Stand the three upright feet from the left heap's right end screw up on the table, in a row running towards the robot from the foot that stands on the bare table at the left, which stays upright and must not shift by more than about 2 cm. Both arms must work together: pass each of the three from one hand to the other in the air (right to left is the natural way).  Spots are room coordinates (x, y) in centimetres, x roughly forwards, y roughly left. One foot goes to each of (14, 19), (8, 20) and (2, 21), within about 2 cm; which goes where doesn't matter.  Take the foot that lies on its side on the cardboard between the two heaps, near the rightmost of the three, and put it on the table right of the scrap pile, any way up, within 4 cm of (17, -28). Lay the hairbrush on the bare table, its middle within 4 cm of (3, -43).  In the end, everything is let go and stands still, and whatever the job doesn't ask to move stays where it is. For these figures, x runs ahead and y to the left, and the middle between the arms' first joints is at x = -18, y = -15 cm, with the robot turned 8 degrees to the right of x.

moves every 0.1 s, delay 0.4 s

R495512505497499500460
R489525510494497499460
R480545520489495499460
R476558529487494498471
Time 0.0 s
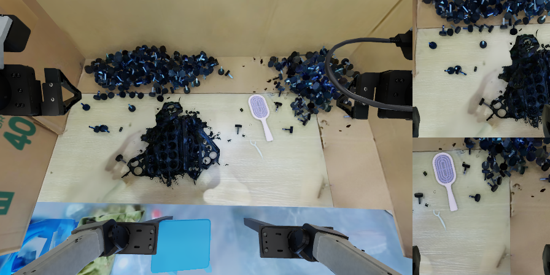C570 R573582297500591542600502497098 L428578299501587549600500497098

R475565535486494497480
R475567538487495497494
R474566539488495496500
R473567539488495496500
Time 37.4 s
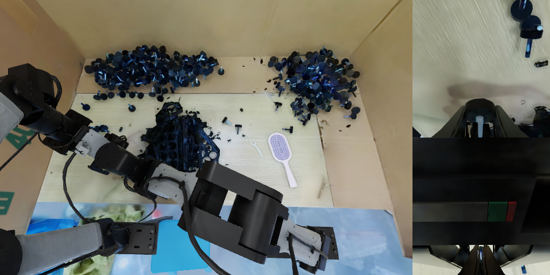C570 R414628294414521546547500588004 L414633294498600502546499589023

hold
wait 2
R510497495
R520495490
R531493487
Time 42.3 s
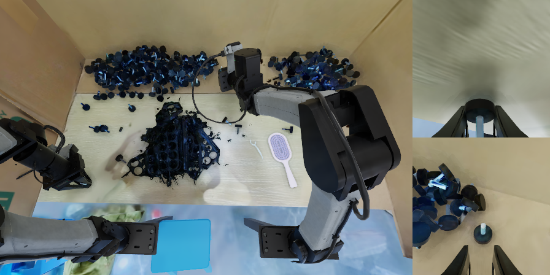C570 R514640365473553580595500532020 L405653267517595473585500553023

R497512512 L504442521506490506507
R498510508 L511440538509479510505
R498510506 L519443550511471512500
R498507504 L522449555512465512500
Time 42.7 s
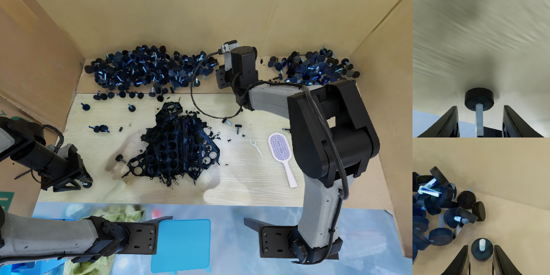C570 R513644371473553580595500532020 L405650267517595473584500554038

R499504502 L521452554514462513500
L515461543512465511500
R499498501 L510468533510470509500
R499498501 L504479518506478506500
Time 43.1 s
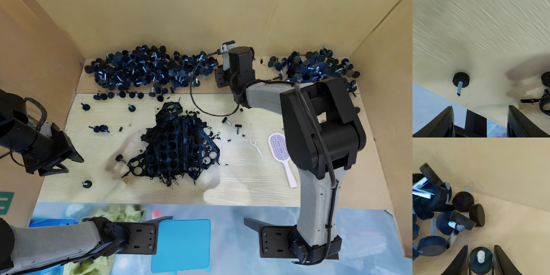C570 R512647373473554580595500532020 L405635278510598485578502563043

R499498501 L501487509503486504500
R499498501 L499492504502491503500
R499498501 L498493503502495503500
R499498501 L498493504502497503500
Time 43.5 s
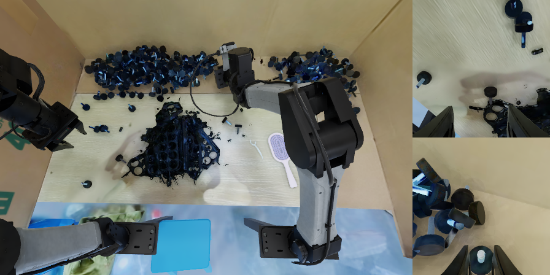C570 R512649374473554580595500532020 L412623294501600499555500583043

L497493504502498503500
L497493504502499503500
L498494503501500503500
L499496501
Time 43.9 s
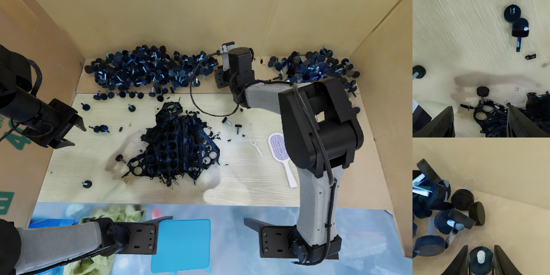C570 R512648374473554580595500532020 L412622295501600500548500588043

L499498500
hold
hold
hold
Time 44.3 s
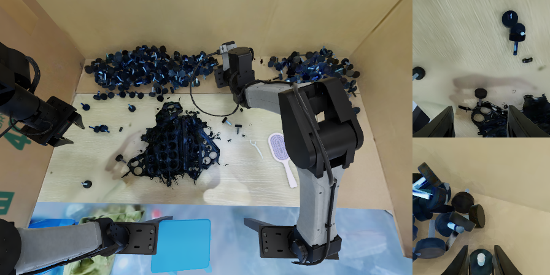C570 R512648374473553580595500532020 L412621296499600501547500588043

hold
R500501500500500500480
R500501500500500500480
R500501500500500500494
R500502499
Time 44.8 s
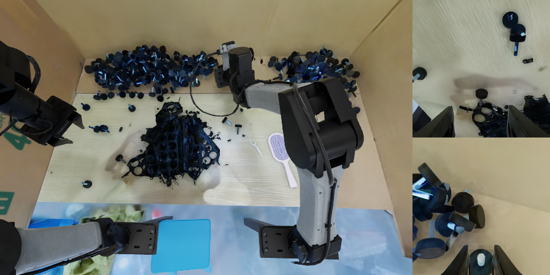C570 R512648374473553580595500532020 L412620296498600501547500588043

hold
hold
R503489492
R506477485
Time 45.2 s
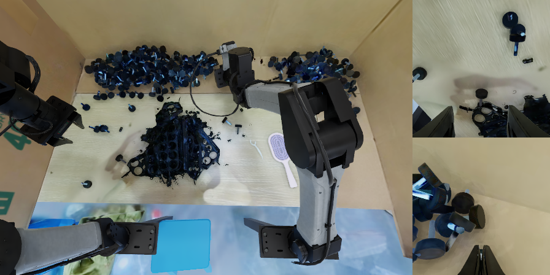C570 R512648374473553580595500532004 L412620296498600501547500588043

R501463470500498501497
R495448459501497501497
R472449452504492503497
R450456448507488505497
R435473443507485506497
R432483442506485506497
R435480445507486508497
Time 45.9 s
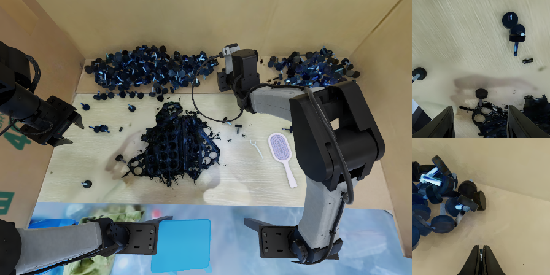C570 R513642366472554579594500533004 L412620296498600501547500588043

R437471449510487509497
R437465451511487511497
R438464452511488511497
R439466452511489511497
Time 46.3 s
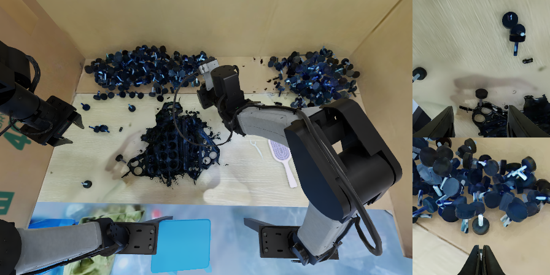C570 R492639347457551574587501550004 L412620296498600501547500588043

R440468451510489511497
R440471451509489511497
R441477450508489510497
R440482452507489509497
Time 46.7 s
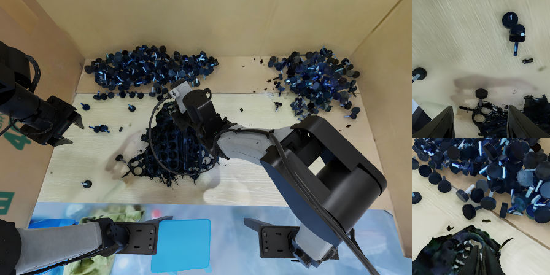C570 R470637329440544567575502566004 L412620296498600501547500588043

R438485453507489508497
R438483456507490508497
R440482457507490509497
R447483473506493507497
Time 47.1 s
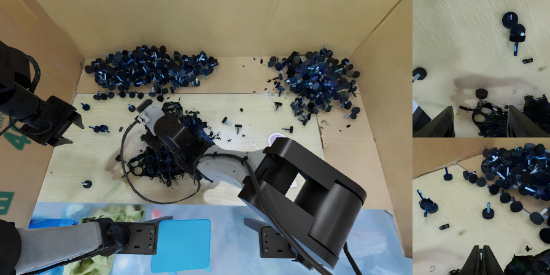C570 R451631312428534560564502577004 L412620296498600501547500588043

R454486487505495506497
R465489503503499503497
R472493510
R485498508
